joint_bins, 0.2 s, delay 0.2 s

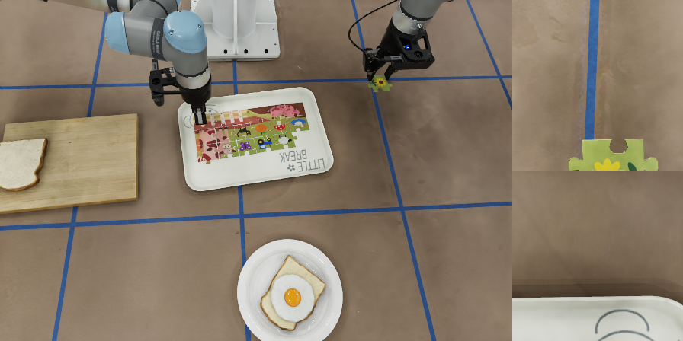R joints 20 -58 98 -88 103 160, 332 -104 17, 0 0 -100, -99 -10 0, 0. L joints -25 -82 -125 -105 -107 -75, 268 372 95, 0 0 -100, 3 -100 0, 45. Camera 852 -40 828, -41 8 -91, 8 100 5

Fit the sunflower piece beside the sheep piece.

128 128 128 128 128 128 0 128 128 128 128 128 127 97
